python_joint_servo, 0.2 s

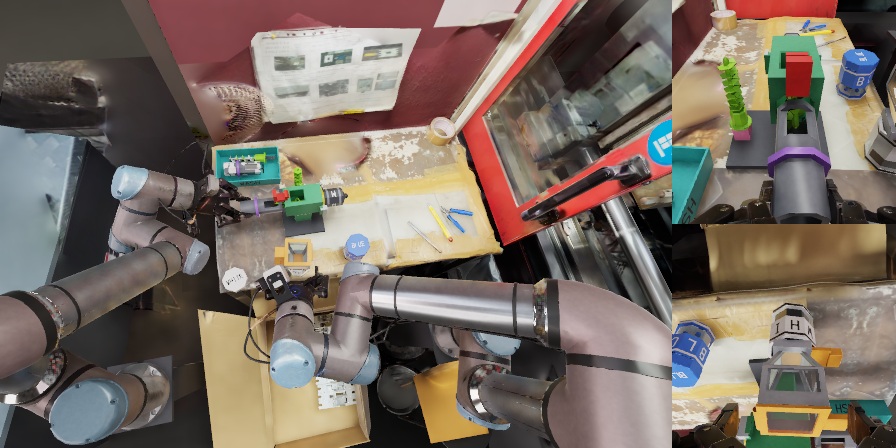R joints 158 -82 120 -139 -132 72, 227 0 175, 68 -11 -73, 13 99 -3, 88. L joints 55 -74 127 -174 -126 -134, 437 120 122, 1 -71 -71, -100 -1 0, 43. Camera 63 10 982, 32 -15 -94, -17 -98 10
right.servo_j([2.762, -1.436, 2.101, -2.430, -2.297, 1.251])
right.gripper.move(0.088)
left.servo_j([0.961, -1.284, 2.222, -3.041, -2.193, -2.347])
left.gripper.move(0.043)

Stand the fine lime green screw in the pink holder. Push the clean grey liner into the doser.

right.servo_j([2.777, -1.423, 2.113, -2.461, -2.317, 1.290])
left.gripper.move(0.003)
